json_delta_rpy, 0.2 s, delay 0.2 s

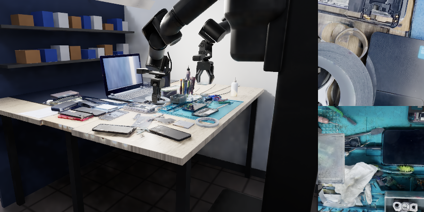R 269 -247 121, -1 0 -100, 100 -1 -1, 63. L 457 -15 40, 10 4 -99, 19 -98 -2, 31. Camera -266 1089 352, 52 -82 -26, -84 -54 0

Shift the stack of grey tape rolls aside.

{"right": {"grip": 0.56}, "left": {"position": {"x": 2.9, "y": -0.3, "z": 5.9}, "grip": 0.20}}
